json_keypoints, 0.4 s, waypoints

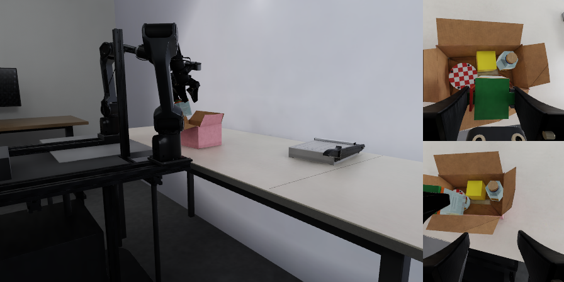R 185 -129 232, 45 23 -86, 21 -97 -15, 72. L 236 15 211, 45 -18 -87, -3 -98 19, 63. Camera -471 -1174 271, 58 79 -18, 80 -60 -1
{"right": {"points": [130.5, -156.9, 335.1, 175.1, -84.4, 238.8, 194.2, -173.0, 224.7]}, "left": {"points": [181.5, 36.5, 316.2, 234.6, -25.7, 219.1, 237.0, 55.8, 203.7]}}

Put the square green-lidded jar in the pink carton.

{"right": {"points": [130.5, -156.9, 335.2, 175.1, -84.3, 238.9, 194.1, -173.2, 224.7]}, "left": {"points": [188.8, 16.6, 312.7, 249.5, -41.5, 218.9, 245.9, 32.8, 201.6]}}
